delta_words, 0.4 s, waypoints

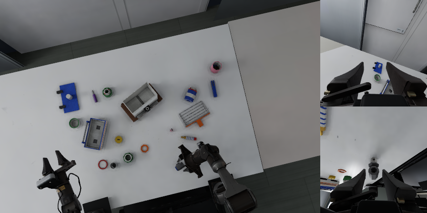R 102 1433 -63, -42 87 -27, 55 0 -84, 46. L -443 1225 -20, -44 15 88, 85 -22 47, 61. Camera 1499, 0 99 15, 100 0 0

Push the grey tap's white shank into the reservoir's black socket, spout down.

R left 8 down 17 near 4 tipaway 0 open 1 L right 0 close 1
